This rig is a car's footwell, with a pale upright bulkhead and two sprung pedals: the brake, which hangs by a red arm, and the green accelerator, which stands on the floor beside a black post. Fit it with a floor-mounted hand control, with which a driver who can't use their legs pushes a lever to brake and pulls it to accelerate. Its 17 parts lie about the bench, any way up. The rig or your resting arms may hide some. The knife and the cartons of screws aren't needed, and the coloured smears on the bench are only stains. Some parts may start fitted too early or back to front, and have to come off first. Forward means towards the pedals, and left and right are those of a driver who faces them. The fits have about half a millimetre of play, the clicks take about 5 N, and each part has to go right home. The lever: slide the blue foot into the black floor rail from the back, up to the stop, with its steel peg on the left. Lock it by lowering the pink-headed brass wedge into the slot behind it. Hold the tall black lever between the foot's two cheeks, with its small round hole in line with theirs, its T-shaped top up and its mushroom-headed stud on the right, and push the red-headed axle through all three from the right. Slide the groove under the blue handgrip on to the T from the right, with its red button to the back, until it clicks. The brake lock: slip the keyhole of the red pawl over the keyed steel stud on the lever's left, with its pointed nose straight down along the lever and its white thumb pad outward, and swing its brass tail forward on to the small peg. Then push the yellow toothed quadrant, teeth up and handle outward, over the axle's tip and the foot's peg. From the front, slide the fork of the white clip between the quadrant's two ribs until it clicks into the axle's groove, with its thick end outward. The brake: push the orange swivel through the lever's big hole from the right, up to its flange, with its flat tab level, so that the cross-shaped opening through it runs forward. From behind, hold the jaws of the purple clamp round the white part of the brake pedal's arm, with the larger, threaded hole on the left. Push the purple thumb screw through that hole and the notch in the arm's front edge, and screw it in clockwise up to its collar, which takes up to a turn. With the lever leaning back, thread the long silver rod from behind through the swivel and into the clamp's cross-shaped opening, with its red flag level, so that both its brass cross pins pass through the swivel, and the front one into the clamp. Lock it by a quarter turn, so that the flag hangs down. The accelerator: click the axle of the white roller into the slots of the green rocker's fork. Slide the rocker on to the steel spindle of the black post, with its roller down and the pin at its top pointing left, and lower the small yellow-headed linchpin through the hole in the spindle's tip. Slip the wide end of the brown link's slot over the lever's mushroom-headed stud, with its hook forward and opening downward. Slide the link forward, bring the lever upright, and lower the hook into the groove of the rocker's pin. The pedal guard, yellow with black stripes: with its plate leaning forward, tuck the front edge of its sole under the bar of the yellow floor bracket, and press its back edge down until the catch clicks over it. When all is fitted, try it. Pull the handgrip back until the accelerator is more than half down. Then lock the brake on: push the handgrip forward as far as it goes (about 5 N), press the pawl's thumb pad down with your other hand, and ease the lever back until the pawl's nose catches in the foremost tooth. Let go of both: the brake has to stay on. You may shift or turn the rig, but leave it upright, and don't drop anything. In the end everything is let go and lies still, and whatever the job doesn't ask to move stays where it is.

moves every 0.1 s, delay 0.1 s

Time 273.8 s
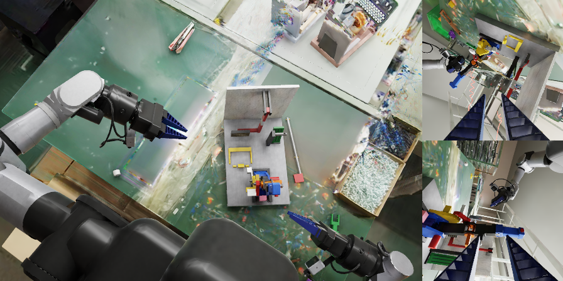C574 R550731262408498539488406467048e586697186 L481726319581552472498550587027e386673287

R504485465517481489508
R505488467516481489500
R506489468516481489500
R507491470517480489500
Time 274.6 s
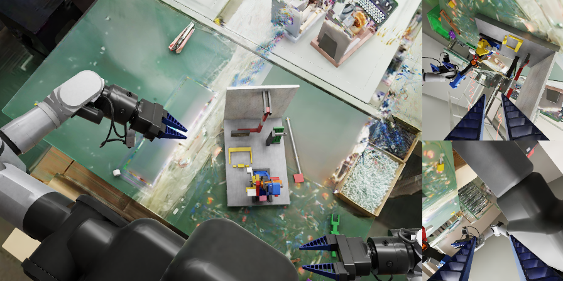C574 R555724235404524488495440420056e597681193 L481726319581552472498550587027e386673287

R511504476516480489500
R512507478516480489500
R513508481517480489500
R515511484517480489500e507477501
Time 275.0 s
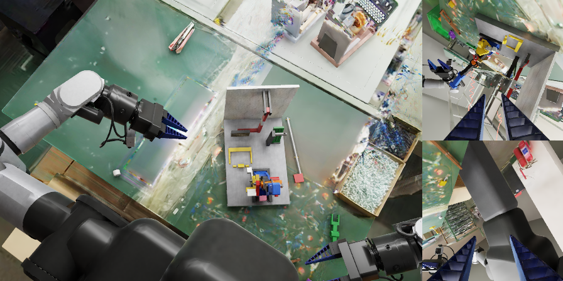C574 R560727226416545469513460409056e601672194 L481726319581552472498550587027e386673287

R516513486517480489500e506475500
R517516486516480489500
R517518488517480490500
R518520490517480490500
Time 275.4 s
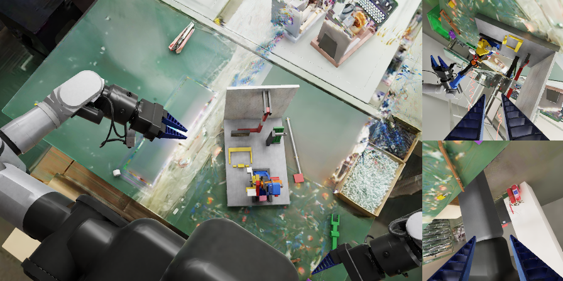C574 R568734220436566461535479409056e603664193 L481726319581552472498550587027e386673287

R519522492517480490500
R519525494517480490500e502485490
R520527494517480489500e501485488
R522529495516481489500
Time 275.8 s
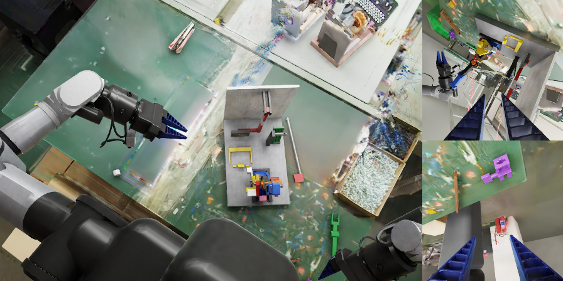C574 R577745217461585465559493419056e603659188 L481726319581552472498550587027e386673287

R521531497515481491500
R518530499513484493500
R514528500510487494500
R509523499507492495500
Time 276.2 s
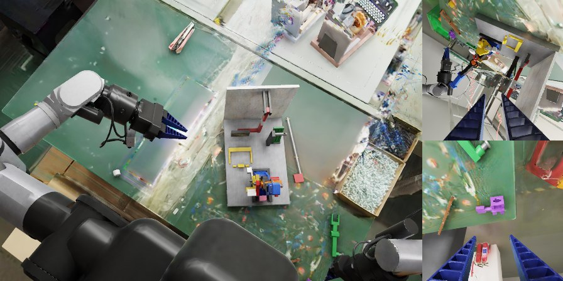C574 R586758217480595475576499435056e603658184 L481726319581552472498550587027e386673287

R505519499505495497500
R503515498502496499500
R501513498501498500500
R500507499
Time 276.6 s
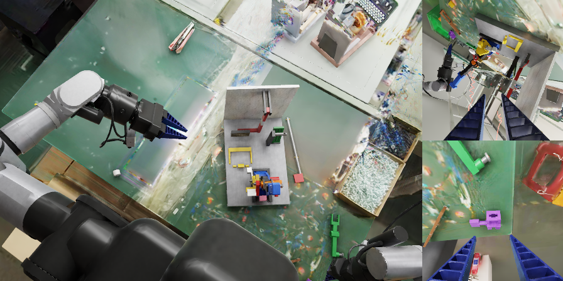C574 R587764217484596479579500439056e603660183 L481726319581552472498550587027e386673287

R500502498
hold
hold
R499511498
R499520496501500499500
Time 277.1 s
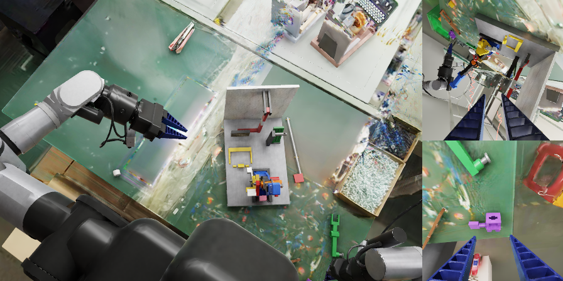C574 R588766217484597479579500439056e603661183 L481726319581552472498550587027e386673287

R498515495
R498512496
R498514497
R498514496
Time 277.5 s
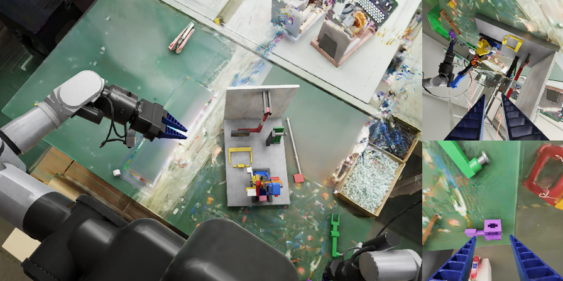C574 R587773216485597480580500439056e602664183 L481726319581552472498550587027e386673287

R499508497
R499506498
R499507499
R498508498
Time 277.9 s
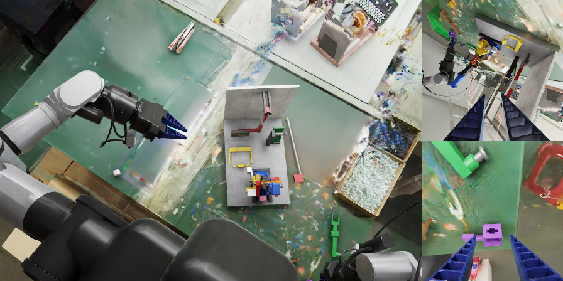C574 R586776215485597480579500439056e602666183 L481726319581552472498550587027e386673287

R499507498
R499506498
R499507498
R499506498
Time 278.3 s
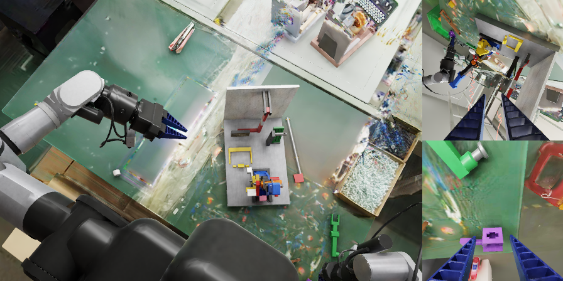C574 R586778214485597480579500439056e602667183 L481726319581552472498550587027e386673287

R499503499500501500460
R500501500500501500460
R500501500500500500460
R500501500500500500471
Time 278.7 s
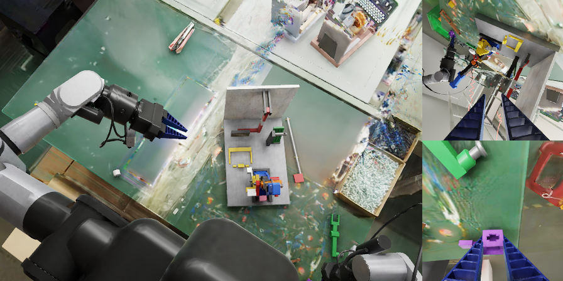C574 R586779214485597480579500439030e601668183 L481726319581552472498550587027e386673287

R500501500500500500471
R500501500500500500471
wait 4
R500489500 L500499501494498500500
R500477501 L500498501489496500500
R499469508502499499490 L500498502483493501500
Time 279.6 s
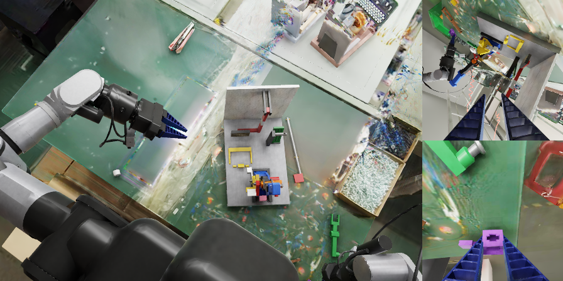C574 R586775214485597479579499438030e602665183 L481726320582550471495556583027e387674288

R498468514503498499490 L500498502477491501500e506511502
R495465527505496499490 L500497502475490500500e506512502
R494463539507495498490 L501497503475490500500
R492464547509494497490 L501497503474490500500
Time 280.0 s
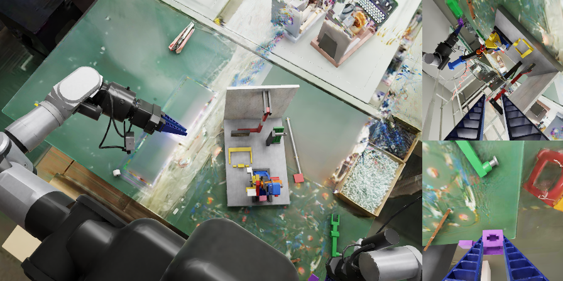C574 R585761224488598485582501442030e603659184 L481724320585540466484581556027e388676289

R491467548509494496490 L501497502474490500500
R488468550509493497490 L500498502474490501500
R487469550509493497490 L500498502474490501500
R486469550510494497490e499505523 L500498502474490500500
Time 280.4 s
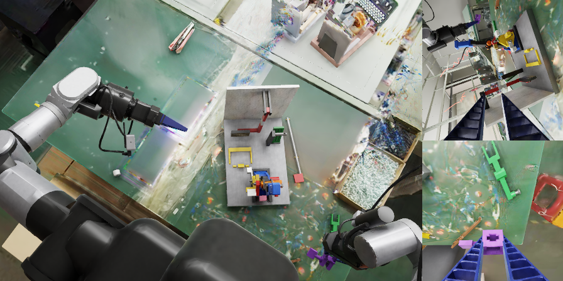C574 R581748244494600496586503449030e603657192 L481722322590528466477596517027e389678289

R485470550510494497490e498507524 L500498502474490500500
R483471550510494497490 L500498502474490500500e499496501
R482471550511493496490 L500499502474490501500e497494500
R480472550511494496490 L499500501474491502500
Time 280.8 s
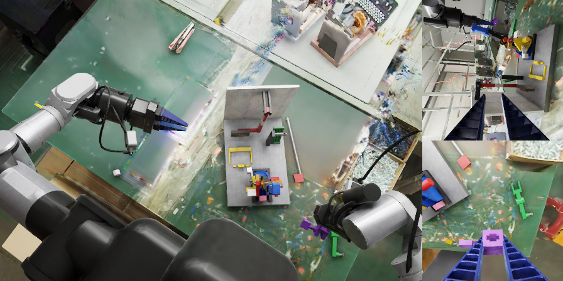C574 R575736264499599510591505458030e602659203 L482721323594517472476594476027e389677289

R478473550511494497490 L500498501474490501500
R476475549511493497490 L500498502474490501500
R475476548511494497490 L499499501474490500500
R471477546511494498490 L499498501474490500500
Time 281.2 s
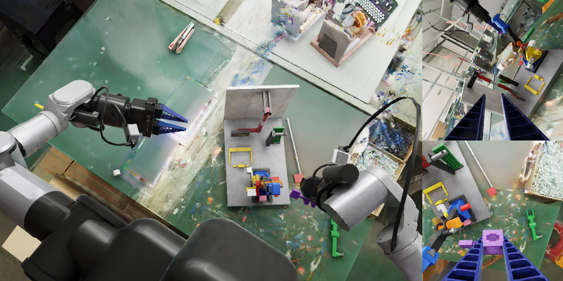C574 R565725285502597526594506467030e599659216 L482719325598509481482577439027e387675287

R470478545512494498490 L499499501473491501500
R467480544512493497490e483505531 L500498501474491501500
R464482543512493497490e480507531 L500499501474490501500
R460484541512493499490 L500499500474490501500
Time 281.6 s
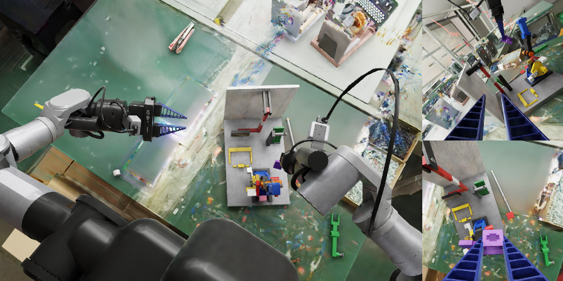C574 R552717304503590543597507478030e592659229 L482718326600505493492547412027e384672285

R459485540513493499490 L500499500475491501500
R456489536513493498490 L502499500479493501500
R453492533512492498490 L504499501483494500500
R451496529512492499490 L510500501489496500500
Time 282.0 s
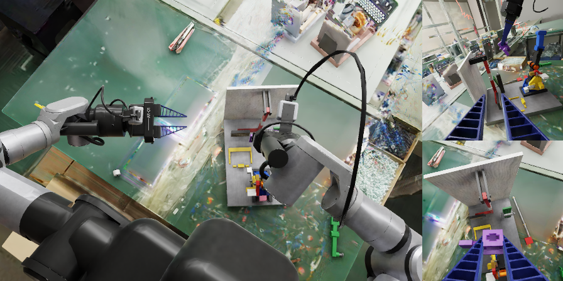C574 R534712320500581559599507490030e583662240 L483717327600506503502518402027e383668284

R450498526513493500490 L515501500493497500500
R457503518510493500490e477517514 L515499500496498500500
R464506513508494499490e480517510 L513500499
R474507508505496500490 L507500500
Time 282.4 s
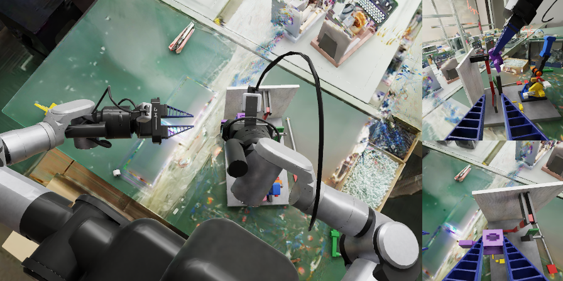C574 R517712329495570571600507500030e575666247 L488718327600507506505512401027e383668285

R478507505504497500490 L503500500
R486506505503498500490
R487506502502498500490
R495503502
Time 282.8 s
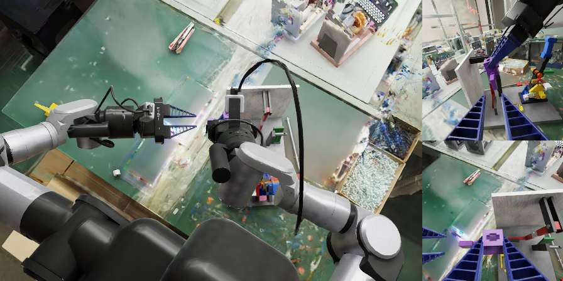C574 R510714331493566575600506504030e571669249 L489717327600507506505511401027e383669285

R497502500
hold
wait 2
L506502501492500499500
L513503502484500498500
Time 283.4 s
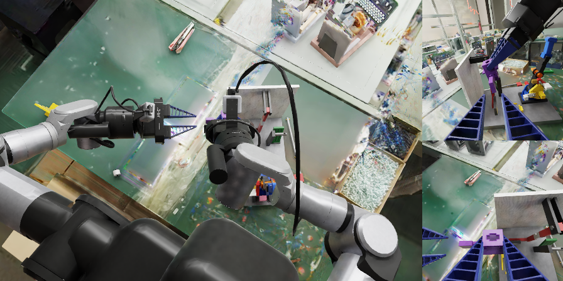C574 R509715331492566575600506505030e570670249 L490718327600507505505506400027e384669286

L515502502485499498500
L512502502489499498500
L509501500492500498500
L507500501497500499500
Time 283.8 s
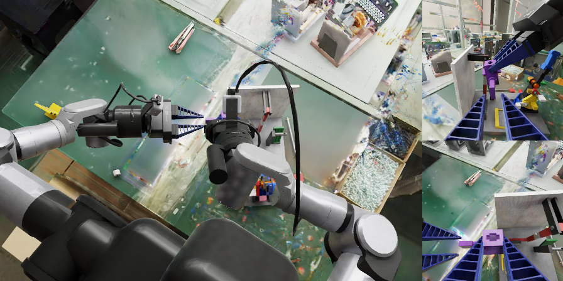C574 R509715331492566575600506505030e570670249 L495719328600506505506488401027e386672288

L506500501
L506500500
L505500500
L503499500
